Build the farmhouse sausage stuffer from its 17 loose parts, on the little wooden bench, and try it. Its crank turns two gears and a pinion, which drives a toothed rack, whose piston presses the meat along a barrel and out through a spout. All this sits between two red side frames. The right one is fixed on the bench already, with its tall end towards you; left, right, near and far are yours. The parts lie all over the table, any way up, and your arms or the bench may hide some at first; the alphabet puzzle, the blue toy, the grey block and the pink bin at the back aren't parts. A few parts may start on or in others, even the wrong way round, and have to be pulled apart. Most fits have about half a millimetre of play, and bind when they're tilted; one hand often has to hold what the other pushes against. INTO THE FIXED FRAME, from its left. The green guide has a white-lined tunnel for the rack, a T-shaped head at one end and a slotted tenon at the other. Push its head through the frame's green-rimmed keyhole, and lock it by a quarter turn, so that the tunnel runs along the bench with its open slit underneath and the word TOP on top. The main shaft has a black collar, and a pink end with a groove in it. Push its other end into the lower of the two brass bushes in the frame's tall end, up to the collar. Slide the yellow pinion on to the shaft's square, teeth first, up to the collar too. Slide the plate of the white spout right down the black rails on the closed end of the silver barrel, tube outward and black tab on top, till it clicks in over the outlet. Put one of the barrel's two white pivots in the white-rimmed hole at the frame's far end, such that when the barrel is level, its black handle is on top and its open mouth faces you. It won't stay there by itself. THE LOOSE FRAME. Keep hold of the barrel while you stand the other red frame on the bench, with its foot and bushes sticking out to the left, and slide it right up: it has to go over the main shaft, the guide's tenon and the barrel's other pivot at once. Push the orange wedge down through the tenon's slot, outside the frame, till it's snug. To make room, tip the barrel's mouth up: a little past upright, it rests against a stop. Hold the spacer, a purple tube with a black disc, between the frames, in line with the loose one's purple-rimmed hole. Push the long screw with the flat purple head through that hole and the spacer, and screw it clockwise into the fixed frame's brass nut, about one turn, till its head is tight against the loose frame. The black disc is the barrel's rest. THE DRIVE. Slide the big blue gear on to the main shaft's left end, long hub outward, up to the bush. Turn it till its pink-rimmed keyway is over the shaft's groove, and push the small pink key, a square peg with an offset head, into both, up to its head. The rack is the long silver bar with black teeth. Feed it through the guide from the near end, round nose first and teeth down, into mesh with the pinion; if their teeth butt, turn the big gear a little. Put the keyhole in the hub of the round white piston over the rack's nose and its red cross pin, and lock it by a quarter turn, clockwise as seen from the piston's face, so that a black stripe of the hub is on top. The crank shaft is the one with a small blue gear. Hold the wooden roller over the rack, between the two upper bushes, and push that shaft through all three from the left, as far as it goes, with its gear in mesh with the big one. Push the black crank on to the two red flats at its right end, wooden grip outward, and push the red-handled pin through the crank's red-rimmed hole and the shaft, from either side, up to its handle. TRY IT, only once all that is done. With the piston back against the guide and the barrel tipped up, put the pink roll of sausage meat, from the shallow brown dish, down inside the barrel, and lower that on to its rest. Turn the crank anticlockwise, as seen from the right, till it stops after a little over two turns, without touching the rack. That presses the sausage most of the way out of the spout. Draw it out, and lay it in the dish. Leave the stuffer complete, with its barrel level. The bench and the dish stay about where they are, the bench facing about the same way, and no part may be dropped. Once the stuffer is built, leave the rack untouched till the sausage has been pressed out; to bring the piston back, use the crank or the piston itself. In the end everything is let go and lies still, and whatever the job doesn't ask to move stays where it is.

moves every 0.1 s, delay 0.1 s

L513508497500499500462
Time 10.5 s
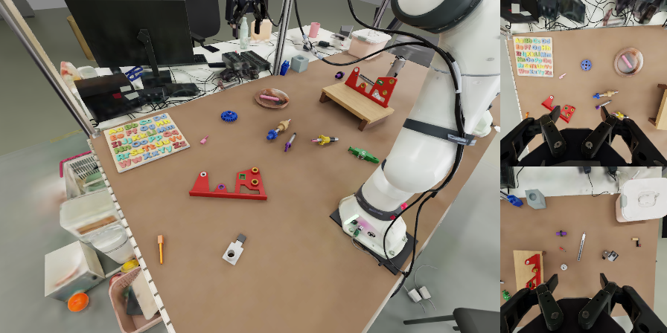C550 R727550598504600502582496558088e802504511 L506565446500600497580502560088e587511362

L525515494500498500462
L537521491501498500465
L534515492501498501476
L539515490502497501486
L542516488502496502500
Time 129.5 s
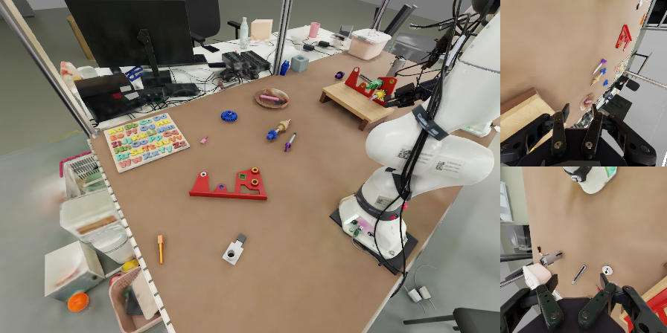C550 R746604526521585549448552432089e845505485 L654615440423559523437431465053e633507358

R514502522487526496500 L453490463513472494500
R514502523486526497500 L453491462513472495500
R514501523486526498500 L454491462513472495500
R513501523485526499500 L455492462513472496500
R513501523485526500500 L455493462513472497500
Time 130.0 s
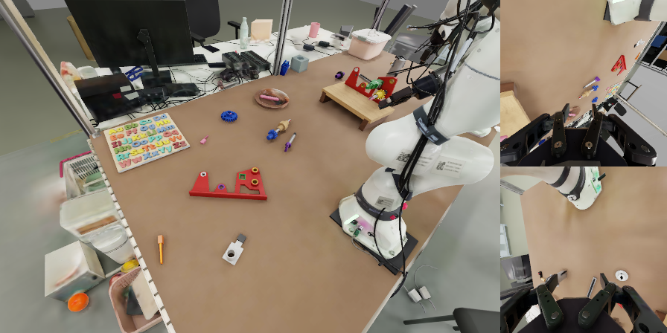C550 R754604537535590527429545445089e839503486 L643613429423564506447441439053e628504351

R512501524485526501500 L456494461513472497500
R512500524484525502500 L456494461513471497500
R512500525484524503500 L457495461513471498500
R512500525484524504500 L457495461513471498500
R511499526484523505500 L458496461513471498500
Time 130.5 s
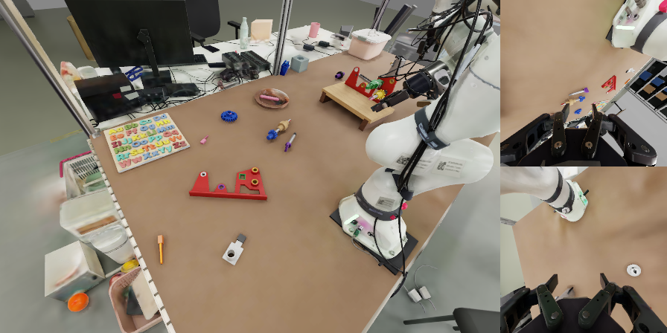C550 R762605548537593501413535466089e834502489 L632611419427567490468453418053e624502343

R511499526483522506500 L459496460513471498500
R510499527483521507500 L460497460513471498500
R510499528483520509500 L460497459513471498500
R509499528484520510500 L461498459513471498500
R509499529484520511500 L462498459513471498500
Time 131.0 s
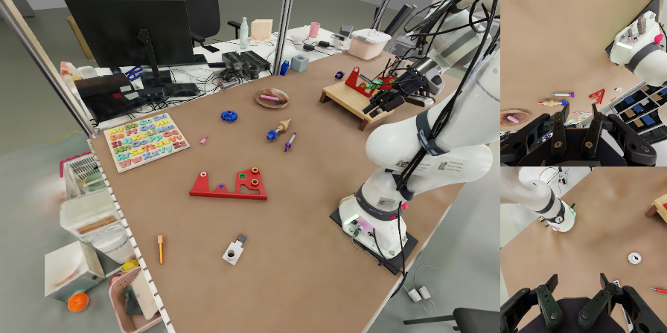C550 R769605558525594475403523489089e831501493 L621610409435572476496465406053e619501334

R509499529484520512500 L463499459513471498500
R509499530485519512500 L464500459513471498500
R509499531485519513500 L465501459513471498500
R509499531486518514500 L466502459513471499500
R504498524490512510500 L475503467510479499500
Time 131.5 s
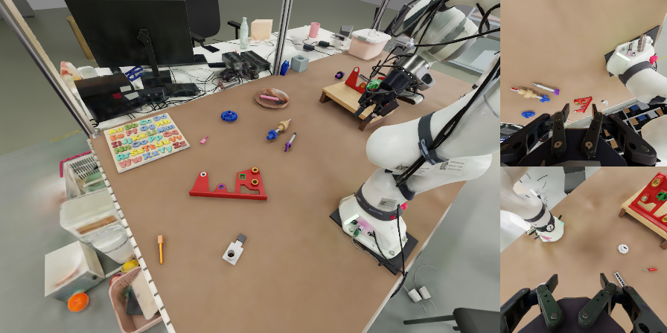C550 R776605568502590456401509514089e827501499 L610609399446577466527477406053e615501322

R503498523491511510500 L477503468510480499500
R500498521492510510500 L480504470509481500500
R501498521492510510500 L480505471509481500500
R501499518494507508500 L484505475507485500500
R501499517494506507500 L486505477506486499500
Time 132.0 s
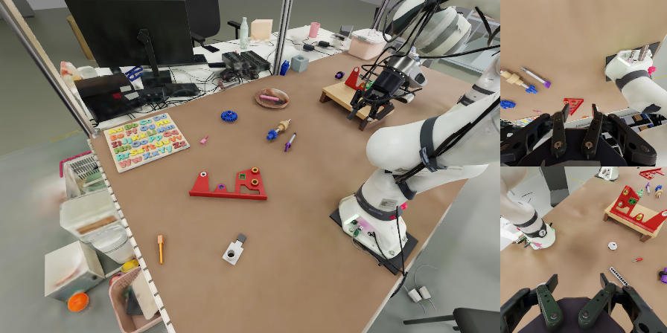C550 R779605574484584449405500530089e823501504 L603608393453580463545485412053e612503313

R499498515495505507500 L488505479506487500500
R499498515495505507500 L489506479505487500500
R500498515496505506500 L489506480505487500500
R500498514496505506500 L490506480504488500500
R500498514496505507500 L490505480504488499500
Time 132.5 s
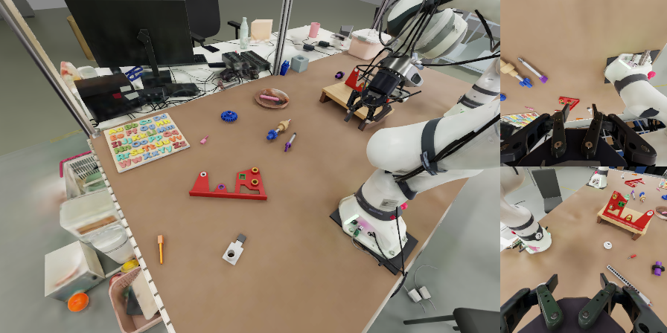C550 R781605578476581446407498538089e821502508 L599608389457582461555489417053e612504308

R500498514496504507500 L490505480504488499500
R499499512497503506500 L492505482504490500500
R498499510499501504500 L494505484503492500500
R496499508499500503500 L497505485502494500500
R495498507500499503500 L497506486502495500500
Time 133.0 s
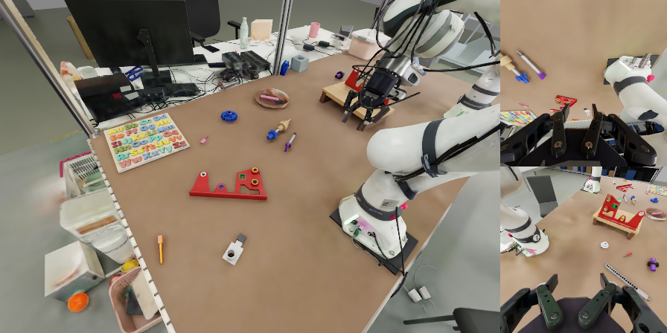C550 R782606580471578445410496543089e819502510 L597608388460583461560491420053e612505305

R495497506500499504500 L497506486501495500500
R495497506500499504500 L497506487501495500500
R495497505500499504500 L497506487501495500500
R495497505500500504500 L498505487501495500500
R495498505500500504500 L498505487501495500500
R495498505500500504500 L498505487501495500500
R495498505500500503500 L498505487501495500500
R496498505500499503500 L498505487502495500500
R496498505500500503500 L497505489501496500500
R496498505500500503500 L497503492501497499500
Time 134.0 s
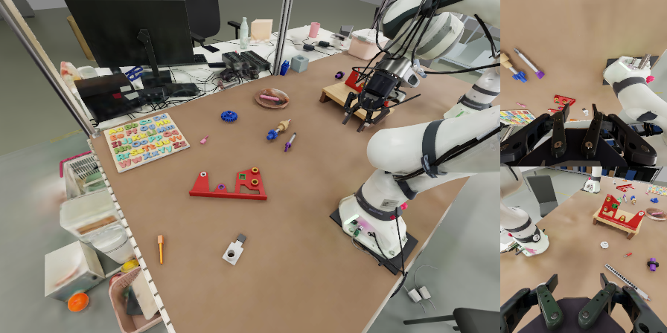C550 R782606580471578445410496542089e819502511 L597609386461583460562492422053e612506304

R496498505500500503500 L498502495
R496498505500500503500 L499502496
R496498505500499503500 L499502497
R496498505500499503500 L499502497
R498499504 L499502497
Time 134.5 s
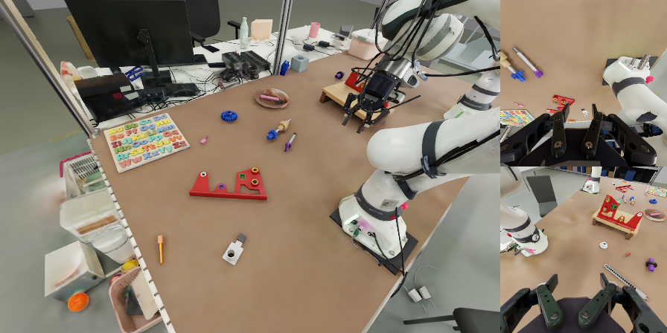C550 R781605580470578445410495543089e818502511 L597609385462583460562492422053e611506303

R498499503 L499502497
R499499503 L499502497
R499499502 L499501497
R499499502 L499501498
R499500502
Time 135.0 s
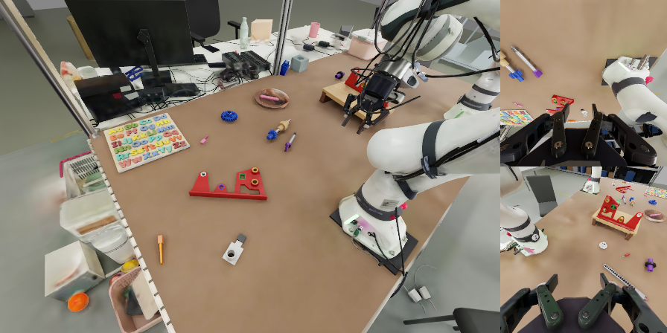C550 R781605581469578445410494542089e818502511 L597609384462583460563491423053e611506302

R498500502
R498500502
R498500502
R499499502
R499499502
R499499502
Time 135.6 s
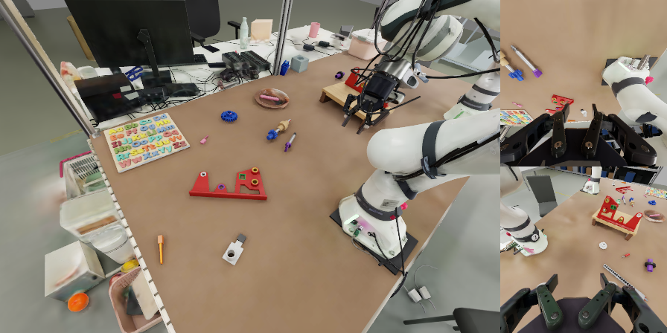C550 R781605581469578445410494542089e818502511 L597609384462584460563492423053e611507302

hold
hold
hold
hold
R505501509496506504500 L492500493503492501500
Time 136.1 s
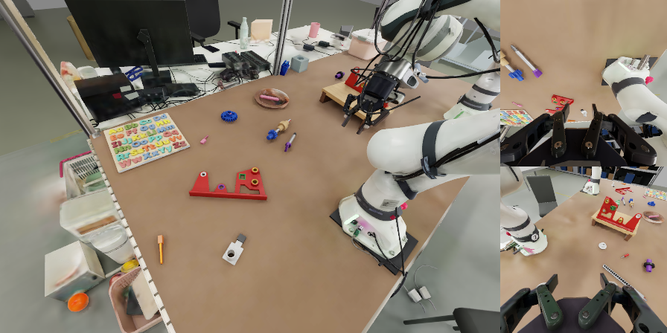C550 R781605581469577445409493542089e817503512 L597609384462584460563492423053e611507301

R510501518493513508500 L485500485506485501500
R516502526490517511500 L478500478507479501500
R520503531489519511500 L475499474508476501500
R521504533488519511500 L474498472508475502500
R519504533488519510500 L474497471508475504500
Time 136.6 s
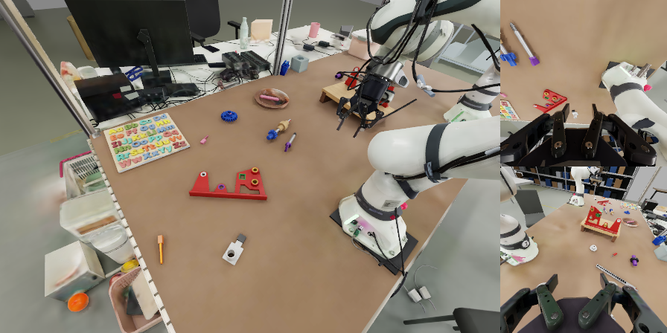C550 R785604588449566445420487559089e814505520 L591610379472586458579496439053e613509296

R518505533488519510500 L473497471508476505500
R518506533488519510500 L471498471507476506500
R519506532488519511500 L470498472506476506500
R519507532488519511500e507524541 L470498472506475506500
R519508531488518511500e513523538 L470498472505475507500
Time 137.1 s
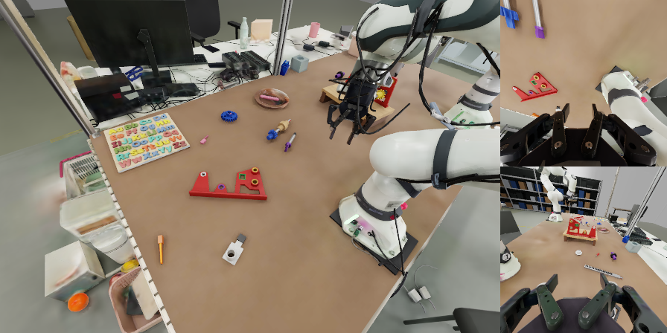C550 R791605599425547453441486580089e810513536 L582610369484590459595503469053e618515286

R518508529488519511500 L470497471504475507500
R516509528487519511500 L470497471504475507500
R515511527486520511500 L470498471504475507500e515512488
R513515526486519511500 L470498471503475507500e515511490
R512520525486519511500 L471498472503475507500
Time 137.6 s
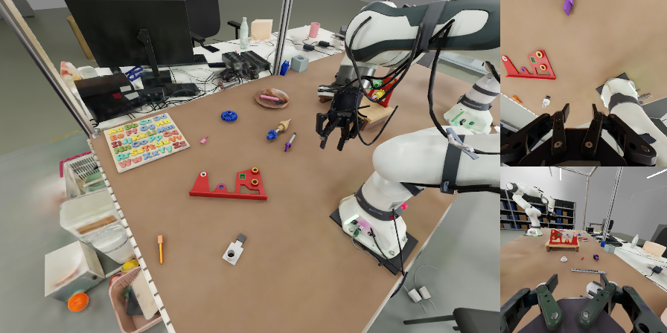C550 R798608610408527471466487593089e816522548 L573610360494592462600508504053e626520281

R510529521486519511500e519524523 L471498472503475506500
R509536518487519512500e520525523 L471498472503475506500
R505528511489514509500 L476497479502482506500
R502532505491512507500 L477497484502485506500e506503499
R498534501493510506500 L477496487502486506500e502502499
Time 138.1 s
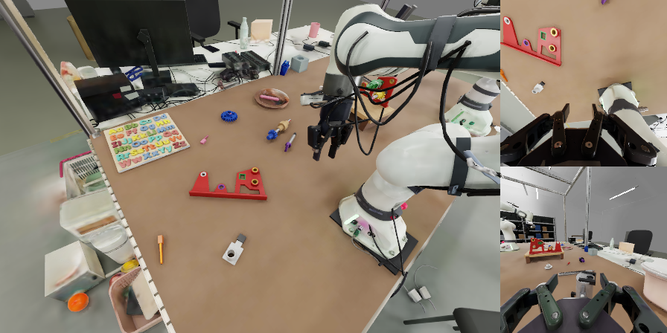C550 R803620618401510491490494599089e822532558 L566611351502594466593511534053e633523280

R496540499495510506500 L475497487502485506500
R496532497496508504500 L478496490501489505500
R496536496497508504500e510515509 L475496488502487505500
R496539496497508503500e511518510 L472496485502484506500
R496536497498507502500 L472496485502485506500
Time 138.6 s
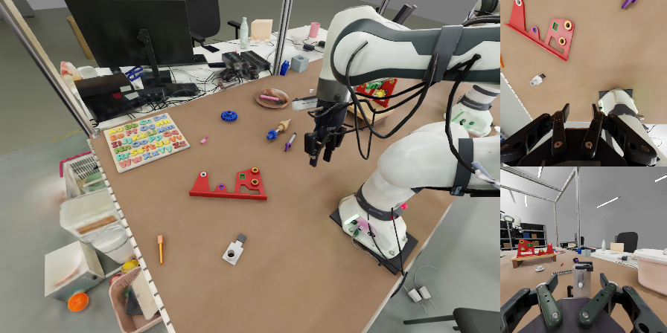C550 R803631619400502501501498600089e825539563 L562611347504595469586512549053e635524280

R495538498498505501500 L469497481502482506500e501495506
R493538498498503499500 L467498479502479506500e500493508
R492538499498502498500 L464500476502476506500
R491538500498500497500 L463501475502474506500
R494528500498500496500 L462503473501474506500
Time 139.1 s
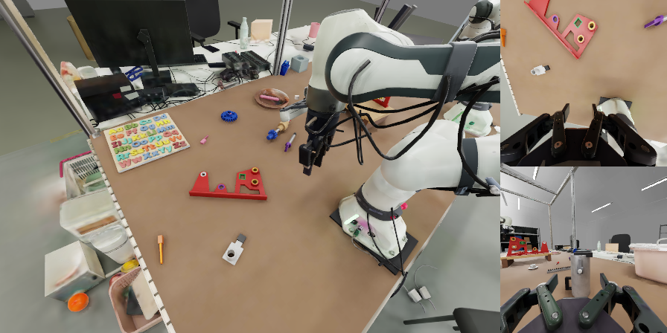C550 R801645619400496508508499600089e828548567 L555612340508597478568511572053e639524281

R496519500498499496500e505503501 L461505472500474506500
R498511500498499496500e506497498 L461507471500474505500
R500506500499499496500 L461508470499473505500e485481516
R501504497498499496500 L460509469499473505500e481480516
R500505495498498496500 L460510469499473505500
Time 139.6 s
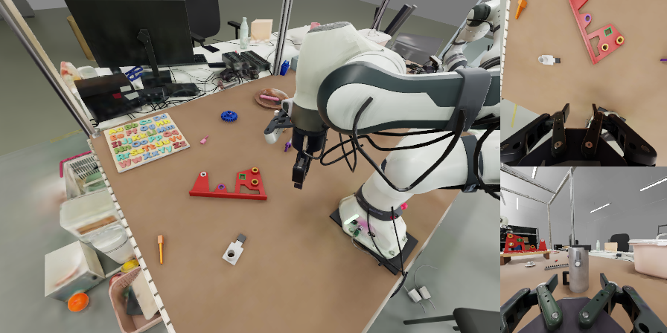C550 R800649620401495510510499600089e830552569 L545615332509599487539509592053e641522285

R498505494498498496500 L461512469499473505500
R497505494498498496500 L461513467498473505500
R497505494498498495500 L461515466497474504500
R498506494498498495500 L461517465497474504500
R498506494498498495500 L462518464496474504500
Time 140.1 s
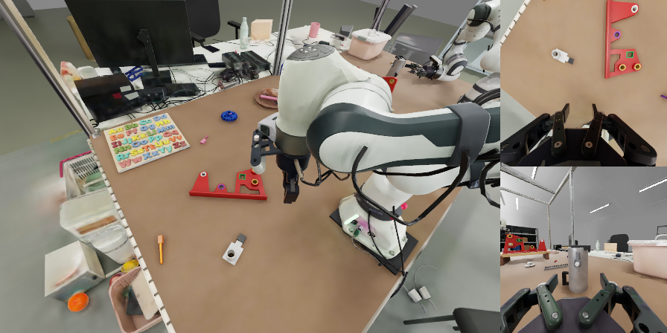C550 R800649620401495510510498599089e830552569 L536620324509600496504504600053e637518289

R498505494498498495500 L462520464496473504500
R498505494498498495500e505491495 L463521464496473503500
R498505494498498495500e505490495 L463522464496473503500e459480521
R498504493498497496500 L463523465497473503500e456481522
R498503493498497496500 L463523468497473503500
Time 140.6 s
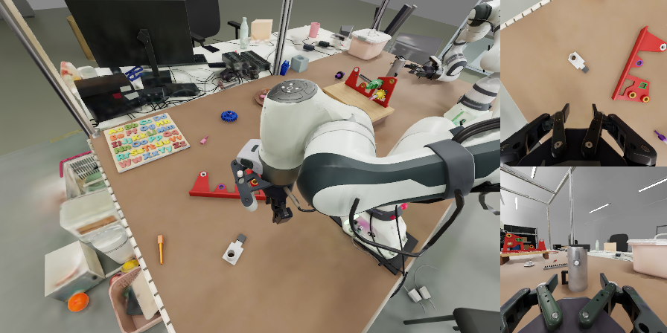C550 R800650621401495510510498599089e831552569 L526629314506600500469501595053e629512294

R498503493498497495500 L462523469498474502500
R498504492497497495500 L462522469497474502500
R497504492497497495500 L461522467496474502500
R497504492497497495500 L461522466495474502500
R498504492497497495500e504488494 L469515472494482502500
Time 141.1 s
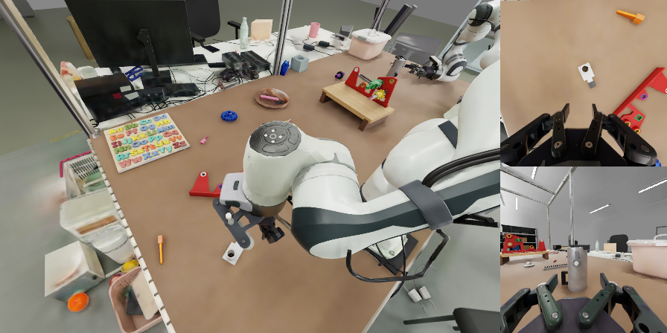C550 R800650621401494510510498599089e832552568 L517638307502600508438495578053e616508299

R498504492497497495500e505488494 L470512472493484502500
R498503492497497495500 L471510473494484502500
R499502493497498495500 L472509474494484502500
R498502493497497494500 L476504477494489502500
R497502492497497494500 L477501479493491502500e479499512
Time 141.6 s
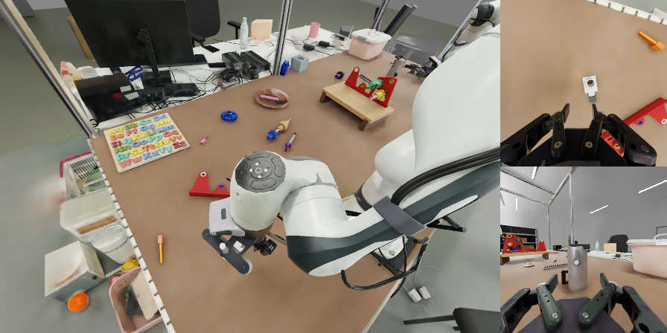C550 R800650621401494510511498599089e834552568 L511646301500600509422495562053e603506305

R497501492497497494500 L477499481494492503500
R497501492497497495500 L478499483495493503500
R497501492497497495500e504485493 L479498483495494503500
R497501492497497495500e505485493 L480498484496495503500
R497501492497497495500 L479497485496495504500
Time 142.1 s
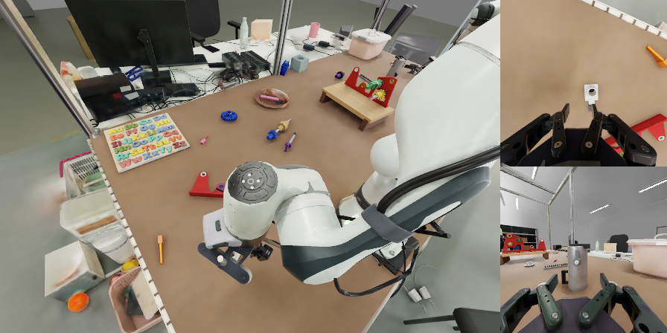C550 R800650621401494510510498599089e834552568 L508649297500600507415496552053e598507306

R498501493497498494500 L478498486496495504500
R498501493497497494500 L479497488497497504500
R497501492497497494500 L481496491497499504500
R497501492497497494500 L482494492497500504500
R497501492497497494500 L482493492497501504500
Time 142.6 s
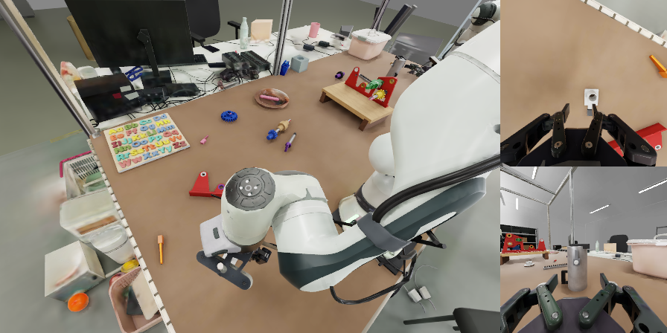C550 R800650621401494510510498599089e835552568 L507650295499600507412496546053e596508304

R497501491497497495500 L483493492496502503500
R497501491497497495500 L483493492496502503500
R497501491497497495500 L483493492496502503500
R497501491497497495500 L483493492496502503500
R497501491497497495500 L484492492497502503500
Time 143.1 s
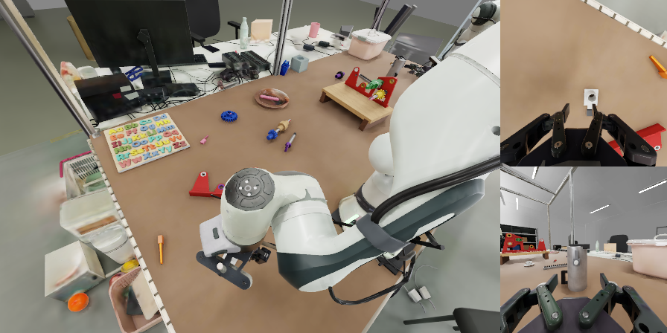C550 R800650621401494510510498599089e835551567 L507650295499600507411496546053e596508304

R498500493497498495500 L484492492497502503500
R498499495497499497500 L484492492497502503500
R499498497497500498500 L484492492497502503500
R499499498 L484492491497502503500
R499500498 L485492491497502503500
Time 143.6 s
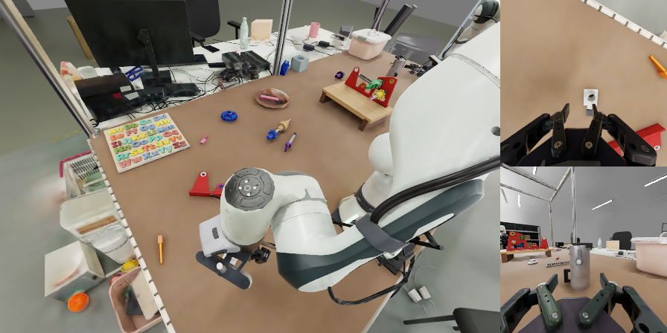C550 R800650619400498507507498600089e835549567 L506650295499600507411496546053e596508304

R499501498 L487494493497501503500
R499501498 L489495495497501502500
R499500498 L490496495497501502500
L490496495497501502500
L490496495498501502500
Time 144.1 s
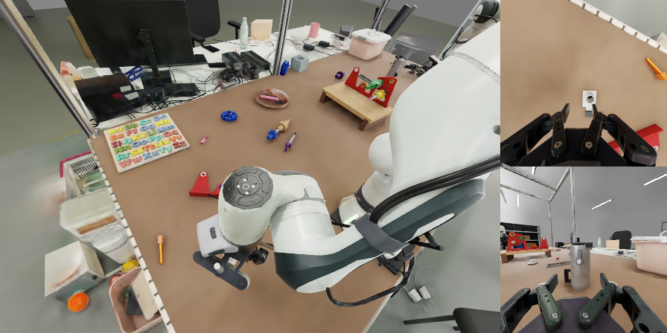C550 R800651619400499508508499600089e835549567 L505649295498600506412495547053e596508303

L490496495498501502500
L490496495498501502500
L490496495498501502500
L490495495497501502500
L490495495497501502500
L491496496498501502500
